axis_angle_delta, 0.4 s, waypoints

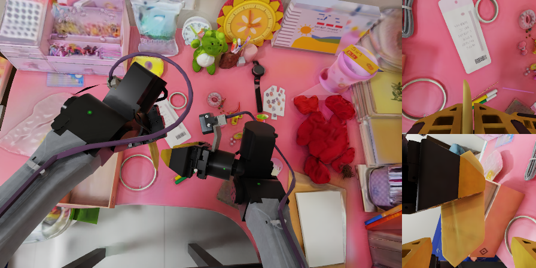R 296 -88 169, 32 91 -27, 32 -37 -87, 65. L 349 -40 165, 26 -26 -93, 17 -94 31, 4. Camera 169 -63 755, 27 -14 -95, -4 -99 14

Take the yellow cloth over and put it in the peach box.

right position: 1.5 -2.4 -3.3; rotation: -0.91 -0.41 -0.05 23.4; gripper: 7.2
left position: -4.1 11.1 -2.1; rotation: 0.45 -0.20 -0.87 17.9; gripper: 0.0
